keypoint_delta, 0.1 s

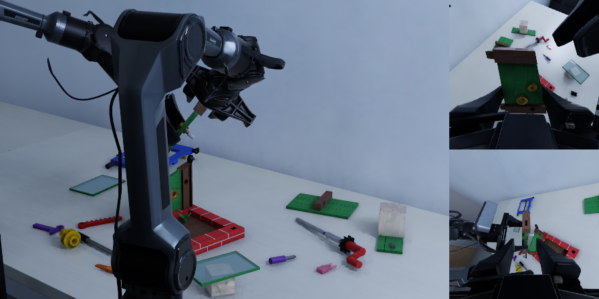R -38 314 1244, -30 50 81, 78 62 -9, 43. L -92 383 1304, 64 77 -8, -12 -1 -99, 76. Camera 577, 0 31 95, 100 0 0

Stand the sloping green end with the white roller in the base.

R500500500496498500504504500 L503490499515493543503492462
